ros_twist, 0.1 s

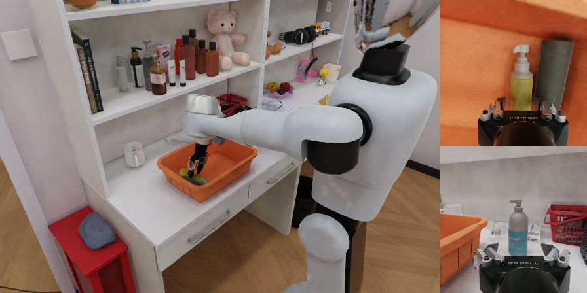R 603 -342 85, 95 25 -18, 25 -97 0, 84. L 591 28 33, 17 16 -97, -10 98 14, 55. Camera -159 778 835, 54 -66 -53, -78 -63 0

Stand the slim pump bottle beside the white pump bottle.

right_twist: {linear: {x: 0.000, y: 0.000, z: 0.000}, angular: {x: 0.00, y: 0.00, z: 0.00}}
right_gripper: {position: 0.084}
left_twist: {linear: {x: 0.005, y: 0.007, z: -0.030}, angular: {x: 0.00, y: 0.00, z: 0.00}}
left_gripper: {position: 0.050}
